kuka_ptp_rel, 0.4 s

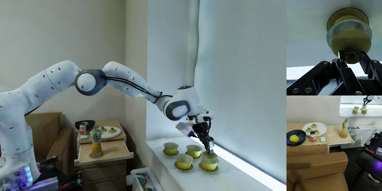R joints -43 59 -1 -62 2 146 -4, 631 -599 178, 29 -27 -92, 68 73 0, 28. Camera -204 -847 558, 77 62 -13, 62 -78 -1

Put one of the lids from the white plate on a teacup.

PTP_REL {A1 0.04, A2 0.29, A3 -0.16, A4 -0.59, A5 0.25, A6 0.89, A7 -0.20}
GRIP(0.2)
